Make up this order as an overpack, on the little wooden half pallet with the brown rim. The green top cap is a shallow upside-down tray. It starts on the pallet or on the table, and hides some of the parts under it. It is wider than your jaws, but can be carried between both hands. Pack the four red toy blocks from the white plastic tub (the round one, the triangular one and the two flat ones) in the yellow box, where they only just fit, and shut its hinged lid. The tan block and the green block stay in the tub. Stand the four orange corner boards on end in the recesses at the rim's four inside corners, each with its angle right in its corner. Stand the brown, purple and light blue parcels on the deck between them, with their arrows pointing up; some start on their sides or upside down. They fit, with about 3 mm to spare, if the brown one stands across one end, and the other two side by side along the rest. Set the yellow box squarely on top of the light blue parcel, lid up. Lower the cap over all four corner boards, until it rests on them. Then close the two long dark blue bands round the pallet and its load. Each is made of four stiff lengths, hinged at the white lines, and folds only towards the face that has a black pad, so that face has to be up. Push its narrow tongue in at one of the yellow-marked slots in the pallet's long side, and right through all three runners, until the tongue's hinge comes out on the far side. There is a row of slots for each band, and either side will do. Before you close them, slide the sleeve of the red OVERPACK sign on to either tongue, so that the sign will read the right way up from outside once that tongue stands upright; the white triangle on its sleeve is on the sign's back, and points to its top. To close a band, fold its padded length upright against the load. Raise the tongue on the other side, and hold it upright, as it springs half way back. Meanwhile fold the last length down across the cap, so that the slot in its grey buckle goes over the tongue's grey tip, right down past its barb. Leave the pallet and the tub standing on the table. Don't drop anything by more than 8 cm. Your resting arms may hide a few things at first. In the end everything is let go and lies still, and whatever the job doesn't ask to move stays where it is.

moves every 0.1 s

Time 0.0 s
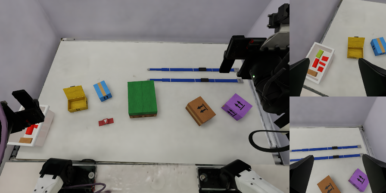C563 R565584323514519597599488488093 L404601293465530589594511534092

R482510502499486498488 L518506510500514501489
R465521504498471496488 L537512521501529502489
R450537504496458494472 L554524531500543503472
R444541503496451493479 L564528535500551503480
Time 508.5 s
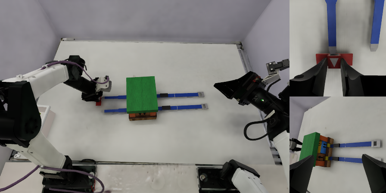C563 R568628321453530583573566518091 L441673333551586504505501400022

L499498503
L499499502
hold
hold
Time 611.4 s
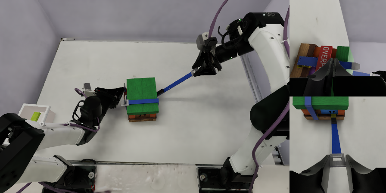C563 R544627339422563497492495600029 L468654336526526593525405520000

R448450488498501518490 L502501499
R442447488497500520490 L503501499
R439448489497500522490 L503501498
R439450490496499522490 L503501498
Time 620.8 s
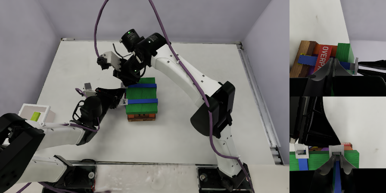C563 R477644334440580497496501600006 L469654336528527592525405520000

R515495504503501503500
R506492501504500505500
R500494501505499505500
R499497501504499505500
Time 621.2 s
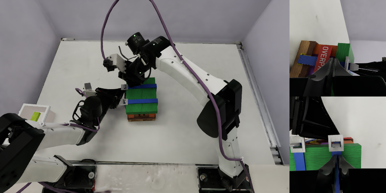C563 R480647334441581497497501600004 L469654336528527592525405520000

R499495502504499504500
R499498501502500503500
R500501500
R502504499500500502500
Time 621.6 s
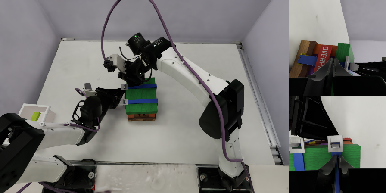C563 R480647335440580499497499600004 L469654336528527592525405520000

R503507498499500501500
R503508497
R503508497
R504509497
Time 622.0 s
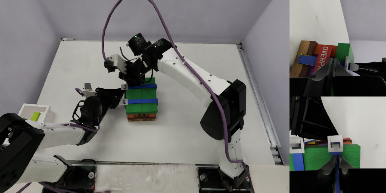C563 R480647334439579500497498600004 L469654336528527592525405520000

R504509497
R504509497
R503509497497500499500
R504509497497500499500
R504509497497500499500
R504509497497500499500
R503509497497500499500
R503509497497500499500
R505501493497500495500 L497508494497500501500
R506493488496500492500 L493516488495501503500
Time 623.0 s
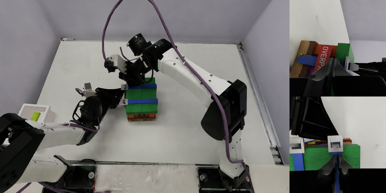C563 R480647334440580499497499600004 L469654336528527592525405520000

R509478498499502494500 L489523476491503505500
R511464512504504497500 L484530464487504507500
R510457505518511498500 L479526460482510513500
R509456495531518498500 L475521462479514519500
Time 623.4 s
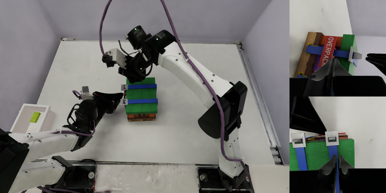C563 R483641335444583505501495600004 L466655329532532589529407524000

R518463466541524496500 L462505465478521526500
R515449448552526500500 L454495463476528531500
R508456441555523506496 L446478471487531534523
R506472445552523510500 L443471473498533534523
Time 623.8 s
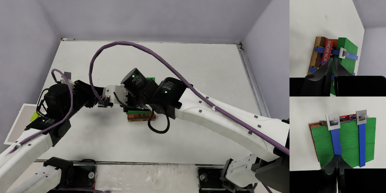C563 R489637308456580541506457590000 L450640328535543583552417520012

R499517463537518510500 L441470476514531531540
R495552477523514509500 L445468480527530527540
R493561491513511509500 L455482484524523519540
R491556494508507509500 L462488490518516513540
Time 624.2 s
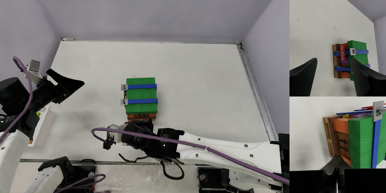C563 R492658295462572558506440580000 L428629326539534586572430495068

R487536499507506511500 L483494494511512507530
R485522501507505512500 L495497497506510504520
R488513510507505511500 L503500499503508503505
R492512517507505508500 L502501500501505502500
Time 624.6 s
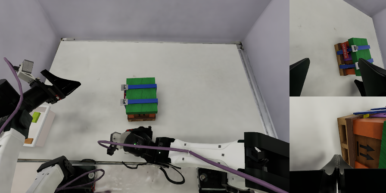C563 R492670294461570559508438578000 L426627325545529585573434484092

R495512518506505506500
R498512517506504505500 L499502501
R498505515505504505500 L499502500
R497497511505503505500 L499502500
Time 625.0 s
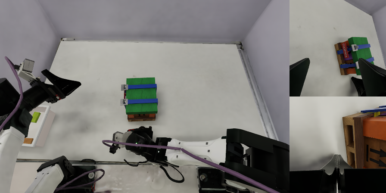C563 R492677296462570561509437577000 L426627326546529584574435482092

R494491510505503506500 L499502499
R494490508505503505500 L499502499
R496491508504503504500 L500502499
R497492507504503504500 L500502499
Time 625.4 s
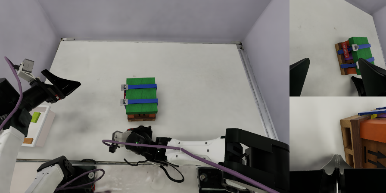C563 R491676297460568562510436577000 L426627325546530584574435482092

R498493507503503503500
R499495505503502502500
R500497503
R500498502
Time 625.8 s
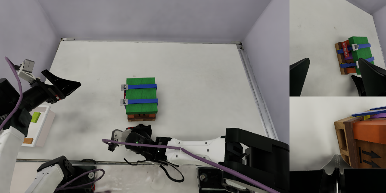C563 R491675298460565565513435574000 L426628325546530583574435483092

hold
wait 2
R498493503498498500500
R495486506497497499500
R494487509497497500500
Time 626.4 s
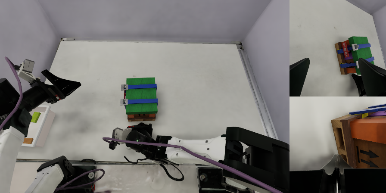C563 R492674300462566565513434574000 L426628325546530583574435483092

R491488509497497501500
R489489508498496504500
R489491508499496504500
R490492508499497504500
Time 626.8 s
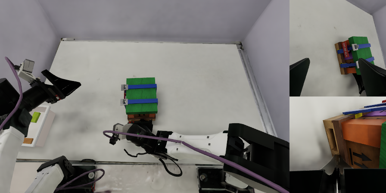C563 R493674304462567564512435575000 L426628325546530583574435483092

R490492508500497504500
R491491508500498504500
R492491510501499504500
R494492512501500503500
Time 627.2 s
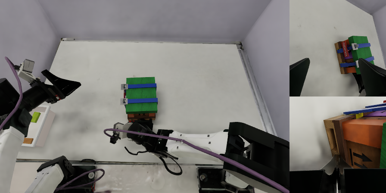C563 R493674304462567563511435575000 L426628325546530583574435483092

R495492513502501503500
R494492511502500503500
R493492509502500503500
R491492507502500504500
